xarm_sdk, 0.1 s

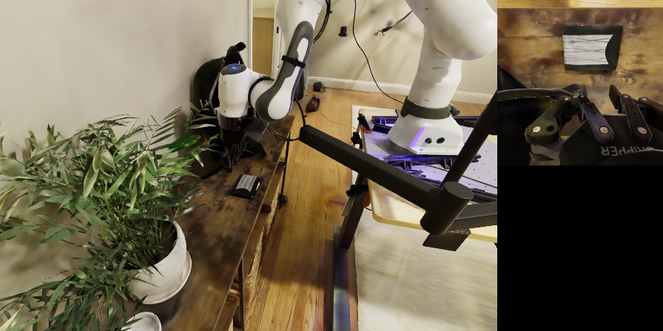R 582 186 102, 7 0 -100, 6 100 1, 40. Camera 340 848 656, 20 -76 -62, -97 -26 0
arm.set_servo_cartesian([581.7, 185.7, 101.8, 179.5, 3.7, 176.3])
arm.set_gripper_position(385)

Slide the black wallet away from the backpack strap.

arm.set_servo_cartesian([590.2, 185.2, 101.2, 180.0, 4.8, 177.2])
arm.set_gripper_position(392)
